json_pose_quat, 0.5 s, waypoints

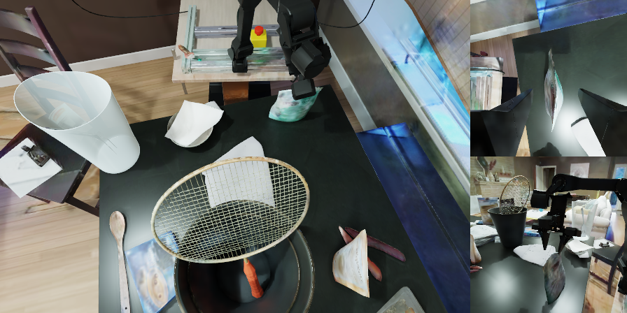R 278 192 226, -10 37 -92, 99 5 -9, 59. Camera 826 -6 834, -44 -2 -90, 1 100 -2
{"arm": {"position": [0.278, 0.192, 0.226], "rotation": [0.169, -0.683, -0.704, -0.098], "gripper": 0.059}}

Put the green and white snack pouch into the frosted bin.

{"arm": {"position": [0.279, 0.192, 0.202], "rotation": [0.171, -0.687, -0.701, -0.089], "gripper": 0.041}}
